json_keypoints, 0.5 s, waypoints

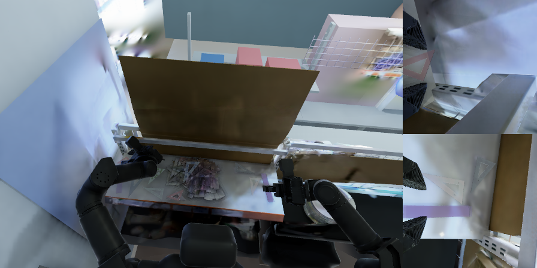R 437 -302 104, 49 9 -86, 17 -98 0, 42. L 565 475 37, 24 78 -58, 96 -30 0, 54. Camera -62 17 1029, 65 4 -76, 10 -100 3
{"right": {"points": [377.7, -312.5, 208.0, 431.7, -271.3, 104.3, 442.4, -332.5, 104.2]}, "left": {"points": [535.6, 381.5, 106.5, 599.9, 464.3, 37.4, 529.3, 486.1, 37.4]}}

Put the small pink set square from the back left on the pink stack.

{"right": {"points": [377.6, -312.6, 207.9, 431.6, -271.2, 104.2, 442.5, -332.8, 104.1]}, "left": {"points": [537.2, 382.5, 73.8, 599.4, 465.9, 4.3, 532.1, 486.7, 4.8]}}
